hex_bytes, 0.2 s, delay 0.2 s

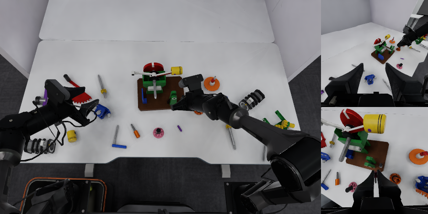R 104 742 342, -30 83 47, 93 15 34, 7. L -222 611 291, 58 48 65, 74 1 -67, 59. Camera 849, 1 92 39, 100 -2 0

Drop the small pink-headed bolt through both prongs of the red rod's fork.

94C70F80A8699616FBFFF80080080080080080066F
